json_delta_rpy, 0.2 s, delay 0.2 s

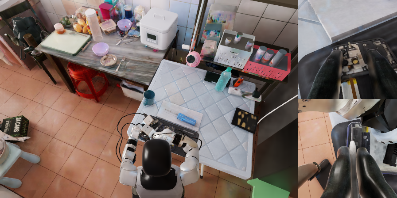R 282 60 60, 39 49 -78, 80 -60 2, 7. L 397 0 37, 53 -75 -40, -82 -58 -1, 27. Camera -160 27 1158, 55 1 -83, -1 -100 -2

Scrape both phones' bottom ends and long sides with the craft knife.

{"right": {"position": {"x": -5.2, "y": -5.7, "z": 0.2}, "grip": 0.00}, "left": {"position": {"x": 0.8, "y": 0.0, "z": 0.3}}}
